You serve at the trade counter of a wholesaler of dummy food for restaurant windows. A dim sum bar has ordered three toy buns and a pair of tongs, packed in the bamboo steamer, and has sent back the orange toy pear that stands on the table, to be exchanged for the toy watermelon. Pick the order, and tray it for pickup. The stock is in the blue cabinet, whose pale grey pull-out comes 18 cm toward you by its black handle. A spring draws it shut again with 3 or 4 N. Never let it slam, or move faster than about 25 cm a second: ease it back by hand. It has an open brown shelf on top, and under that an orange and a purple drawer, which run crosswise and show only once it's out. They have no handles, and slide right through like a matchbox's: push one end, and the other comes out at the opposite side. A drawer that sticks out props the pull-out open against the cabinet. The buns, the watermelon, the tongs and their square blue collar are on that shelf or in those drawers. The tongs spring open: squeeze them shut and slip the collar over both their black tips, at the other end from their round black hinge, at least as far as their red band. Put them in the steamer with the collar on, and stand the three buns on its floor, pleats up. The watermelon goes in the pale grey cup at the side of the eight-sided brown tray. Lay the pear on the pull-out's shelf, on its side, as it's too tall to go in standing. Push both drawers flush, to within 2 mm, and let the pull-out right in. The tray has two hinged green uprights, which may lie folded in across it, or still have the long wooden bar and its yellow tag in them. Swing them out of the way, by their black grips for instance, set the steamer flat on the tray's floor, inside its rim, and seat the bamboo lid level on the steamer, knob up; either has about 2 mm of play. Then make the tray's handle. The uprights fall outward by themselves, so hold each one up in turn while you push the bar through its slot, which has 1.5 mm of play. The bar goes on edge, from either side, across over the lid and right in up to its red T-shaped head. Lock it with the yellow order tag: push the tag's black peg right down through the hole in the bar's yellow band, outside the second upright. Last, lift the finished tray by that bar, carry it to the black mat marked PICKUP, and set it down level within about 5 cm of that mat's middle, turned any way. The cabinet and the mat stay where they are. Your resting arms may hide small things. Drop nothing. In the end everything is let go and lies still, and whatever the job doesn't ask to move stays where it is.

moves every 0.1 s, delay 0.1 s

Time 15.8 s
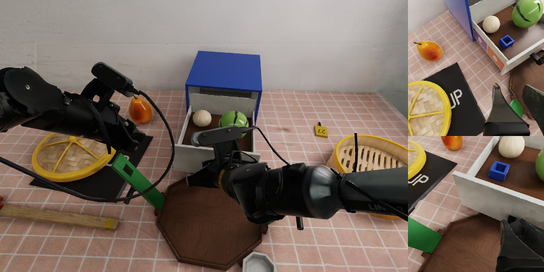C542 R508606344478564574596500529017 L469581347539573556574511434033

R501503497 L503506539504514494500
R502503498 L504510538504514493500
R501503499 L505512538504515491500
R501503499 L504510532504512492500
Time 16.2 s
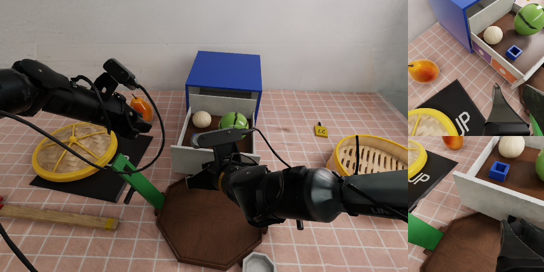C542 R508606343478564574596500529017 L471585360553569550563508422033

R501502500 L505514530504513491500
R501502500 L506516531504514489500
R501502500 L506512525504511491500
R501502500 L507516523504512489500
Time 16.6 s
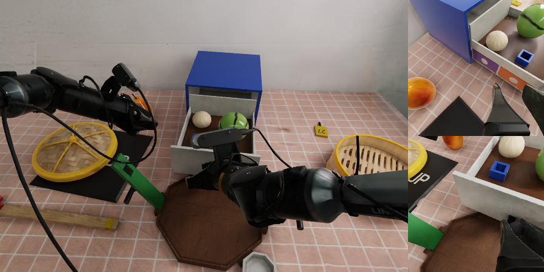C542 R508606343478564574596500529017 L473593370566563541550504414033

R501502500 L508519524505513488500
R501502500 L507513519505510490500
L507517517505510490500
L508517516505511489500
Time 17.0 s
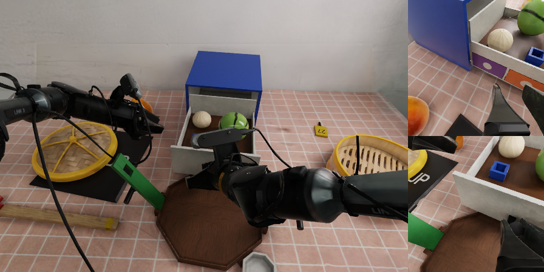C542 R508606343478564574596500529017 L475601376577555532538501408033

L508515515505510490500
L506515511504508491500
L505511508503506492500
L504507507503505493500
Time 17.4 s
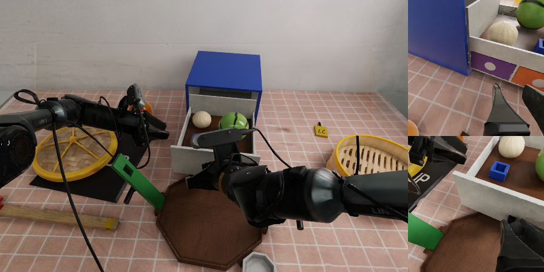C542 R508606343478564574596500529017 L478609379585547524527500404033

L503505506503503494500
L502502505503502495500
L502501505503502495500
L502500505503502495500
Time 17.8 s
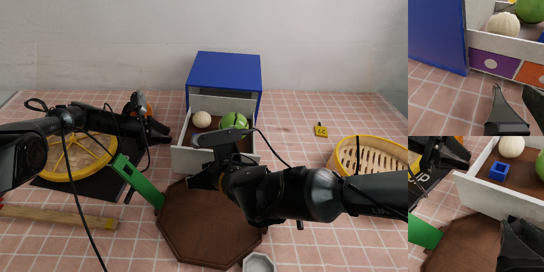C542 R508606343478564574596500529017 L480614380588543520522500402033

L501500505502502495500
L501501505502501496500
L500498505502500496500
L500496505502499497500
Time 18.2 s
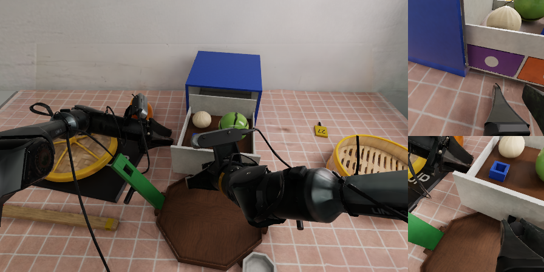C542 R508606343478564574596500529017 L481616380589541517519500402033

L499493504502499497500
L499492504502499497500
L498492504502499497500
L498493504502499497500
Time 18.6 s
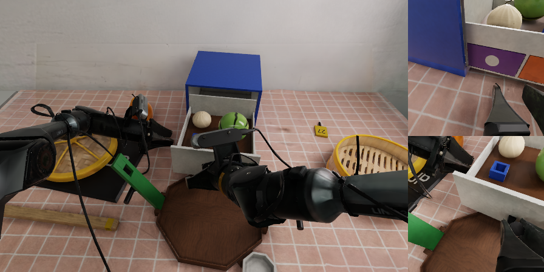C542 R508606343478564574596500529017 L481617381590541517518500402033

L499494503
L499497502
L499499501
hold
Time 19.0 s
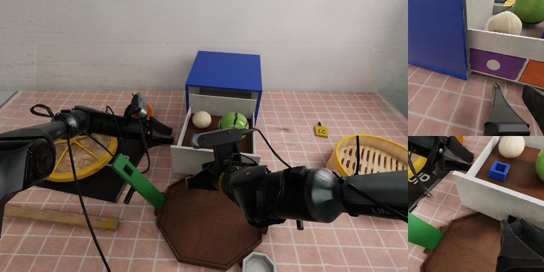C542 R508606343478564574596500529017 L481615381591538518519501402033

hold
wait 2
L512504497499502499500
L522507495499505499500
L522507495499505499500
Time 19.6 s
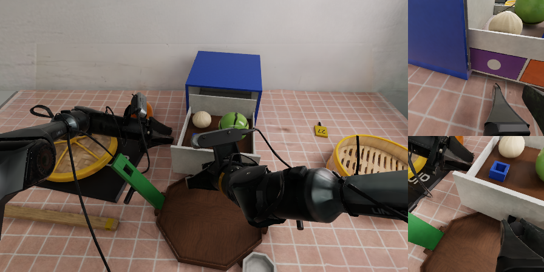C542 R508606343478564574596500529017 L481616382591538518519501402033

L525504493499504499500
L524500493
L521499495
L515500497
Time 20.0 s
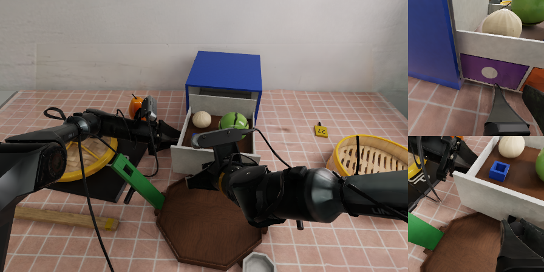C542 R508606343478564574596500529017 L488617380592537514515500401033

L513500498
L512499499
L513499499
L514498498
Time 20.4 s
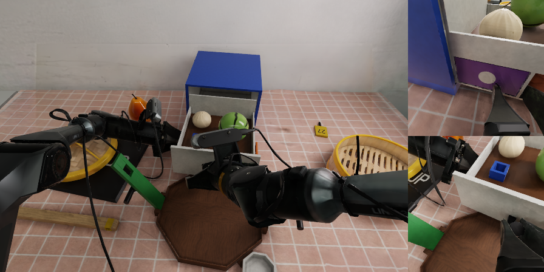C542 R508606343478564574596500529017 L491618379592537513515499401033

L515497498
L516497498
L513497498
L510497498
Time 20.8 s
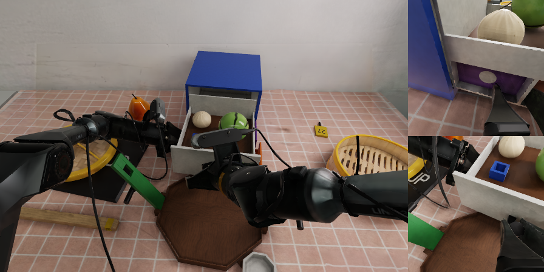C542 R508606343478564574596500529017 L493618379592537514515499401033

L508497499
L507497499
L507497499
L506497499
L506497499
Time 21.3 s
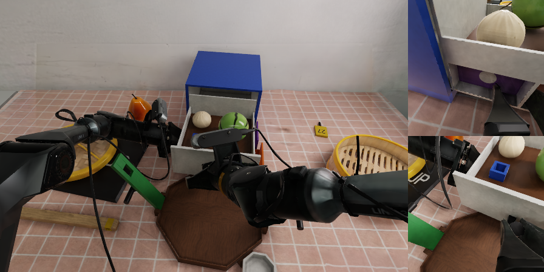C542 R508606343478564574596500529017 L494618379592537514515499401033

L504497499
L502497499
L500498499
hold
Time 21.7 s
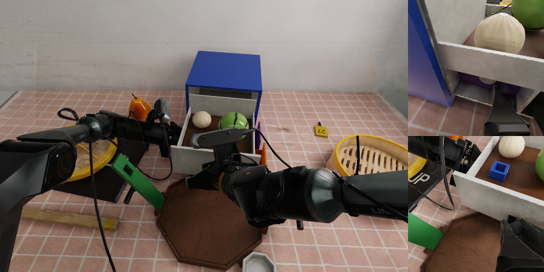C542 R508606343478564574596500529017 L496618379592538514515500401033

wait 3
L488500502
R499501499 L477500503
L468497504
L462495506500499501500
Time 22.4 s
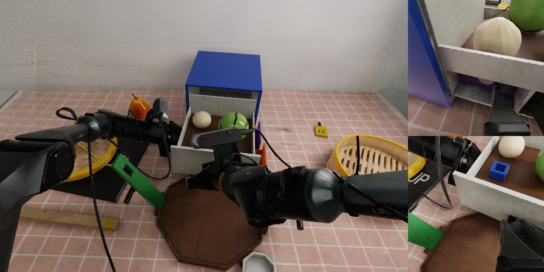C542 R508606343478564574596500529017 L494616379592536513514500401033

R500501502 L462487506501497502500
R500501504 L466478504501495503500
R500501505 L477482502500497503500
R500501506 L486490500
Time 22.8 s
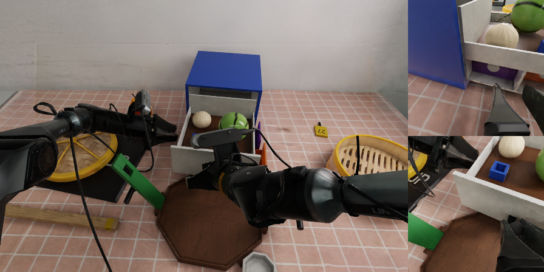C542 R508606343478564574596500529017 L483611381591537518518502402033

R501501506500500500524 L493501499
R500501505500500500524 L494504499
R499499505501500499516 L494503499
R496488509504499499500 L494503499
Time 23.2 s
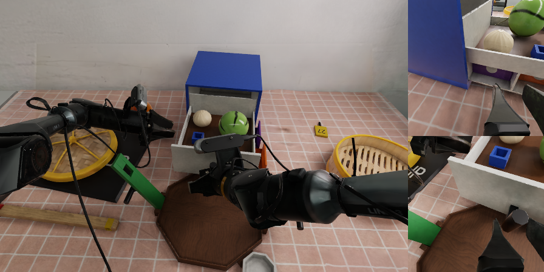C542 R509610341478568570596502528039 L482609381591538518519502402033

R495483511505498500500 L496503499
R495484510505499500500 L497501499
R497487508504499500500 L498501499
R500477500
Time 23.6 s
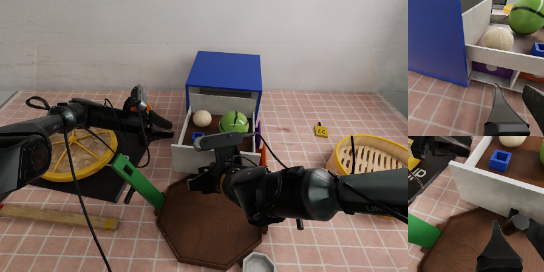C542 R509609343478566571596502528039 L482609381590539518519502402033

R503467493
R504462489 L501500498
R516468492498503503500 L501501498
R527476494496504506500 L501501498
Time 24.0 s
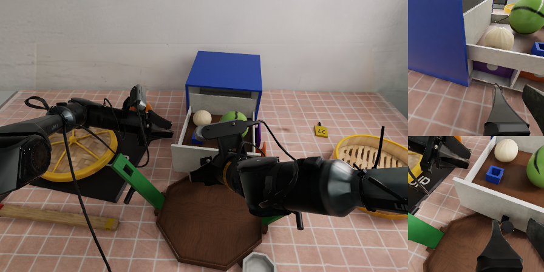C542 R510600342478565573596501528039 L481609381590539519519502402033

R535482497495505508500 L501501498
R540486501494507509500 L501500498
R539487503494508510500 L501500498
R536486504495508510500 L501500498
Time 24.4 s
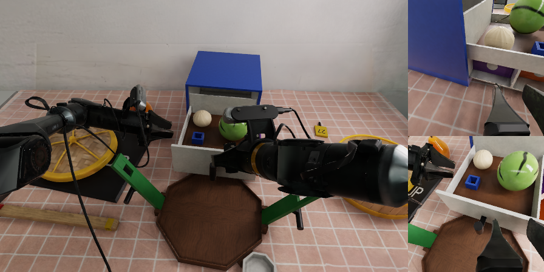C542 R522593342480567572598509520039 L481610381590539518519502402033

R536488509494509511496 L501499498
R535489513494509510500 L501499498
R530491514494509509500 L501499498
R525495520492509510500 L501499498
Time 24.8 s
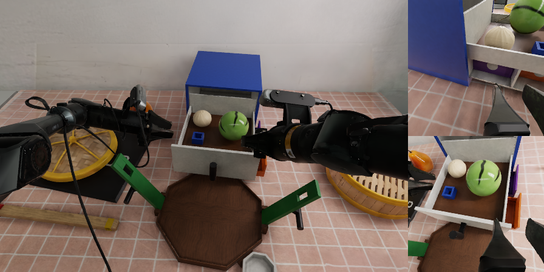C542 R536590346482571569598519506036 L481610381590539518519502402033

R524499526490508509500 L501499498
R518503522491506507500 L501499498
R513516522488504506500 L501499498
R509523523487503506500 L500500498
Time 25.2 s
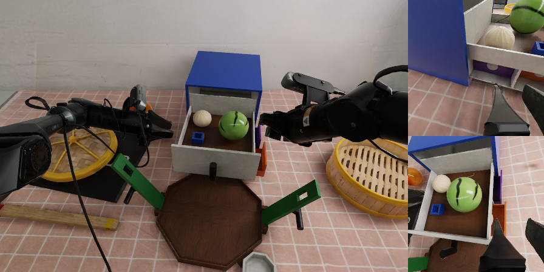C542 R544589354482575563596527495036 L481610382590539519519502402033

R507523524487502506500 L500499498
R502523519489500506500 L501499498
R498520515492499505500 L501499497
R497517512494499504500 L501499498
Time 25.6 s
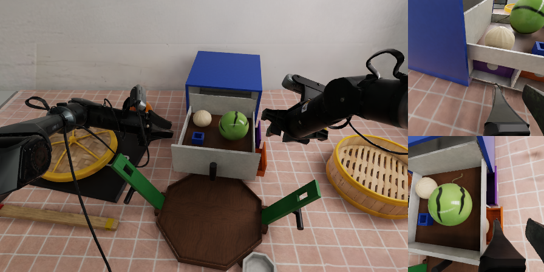C542 R546597361479583552594531488036 L481610382590539519519502402033

R497514510495499503500 L500499498
R498511508497500503500 L501500497
R498508507498500503500 L501499498
R498508507498500503500 L501499498
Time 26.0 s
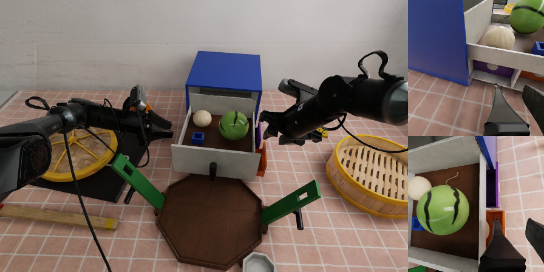C542 R546602363476585547594533487036 L481610382590539519519502402033

R498507507498500502500 L500500498
R498507507497500502500 L500499498
R498506506 L501499498
R498504504 L501500498
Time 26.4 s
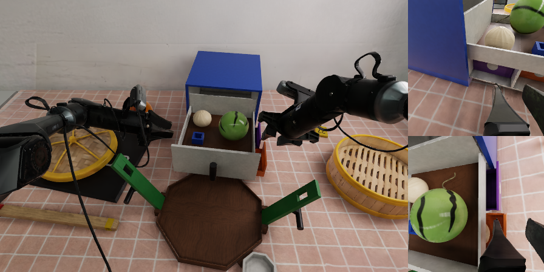C542 R546604365475586545593534487036 L481610382590539519519502402033

R499502502 L501499498
R499501502 L501499498
R499501502 L501499498
R499500502 L501499498
R499500502 L500499498
L500499498
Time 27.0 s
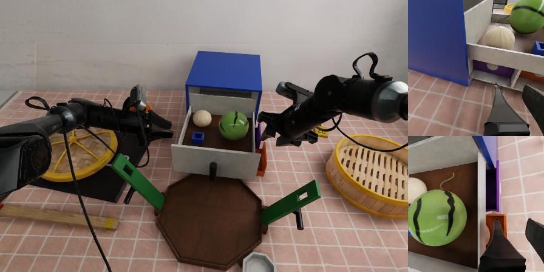C542 R546605365474586544593534487036 L481610382590539519519502402033

L501499498
L501499497
L501499498
L501500498
L501500498
L501499498
R496512508 L500499498
R492525515 L500499498
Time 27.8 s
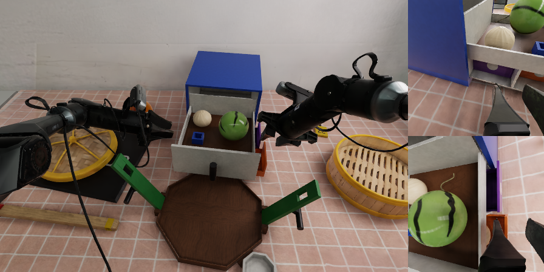C542 R545605366474586544593535486036 L481610382590539519519502402033

R493524512 L501499498
R494518507 L501500498
R494510505 L501500498
R505505502 L501499498
